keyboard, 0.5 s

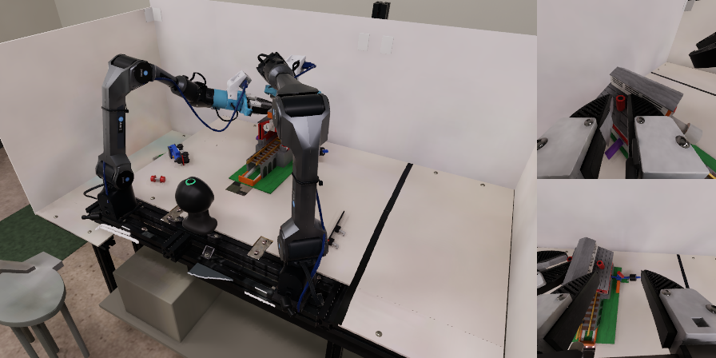R 101 464 1057, 37 67 65, 90 -7 -43, 69. L 4 525 1178, 94 25 22, 23 -1 -97, 22. Camera 840, 0 57 82, 100 0 0

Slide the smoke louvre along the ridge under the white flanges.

L> a4 r1 s7 x22
